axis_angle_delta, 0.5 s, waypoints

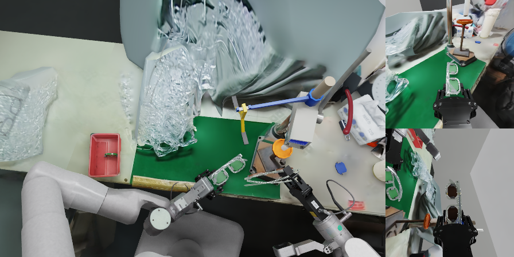R 359 -170 270, 58 81 5, -6 -2 100, 46. L 326 -16 28, 72 -53 -45, -59 -81 0, 46. Camera 195 28 1003, 27 8 -96, 30 -96 0

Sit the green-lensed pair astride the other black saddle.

right position: 6.7 8.4 2.2; rotation: 0.45 -0.36 0.81 2.4; gripper: 0.0
left position: 2.4 5.4 5.4; rotation: -0.13 -0.99 -0.06 8.5; gripper: 0.0
